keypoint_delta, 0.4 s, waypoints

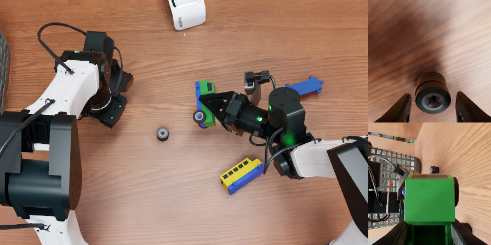R 62 808 328, -86 26 45, 31 95 2, 32. L -163 883 322, 0 100 -1, 91 0 -42, 36. Camera 916, 2 94 33, 100 -2 0

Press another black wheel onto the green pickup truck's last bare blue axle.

R500500500510530501490470499 L500500500491500505510499496
